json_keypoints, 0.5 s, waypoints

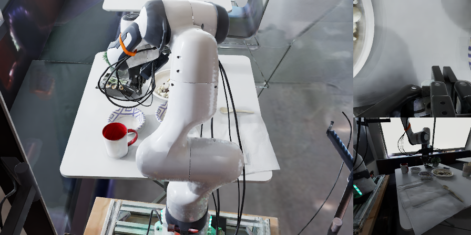R 554 253 84, 2 0 -100, -91 41 -2, 7. Camera -565 -30 1063, 71 8 -70, 13 -99 1
{"arm": {"points": [550.8, 253.0, 204.3, 566.1, 247.0, 84.7, 541.2, 258.1, 84.0]}}

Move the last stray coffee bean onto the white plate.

{"arm": {"points": [690.6, 178.0, 193.1, 700.1, 173.7, 73.1, 681.8, 181.8, 73.0]}}
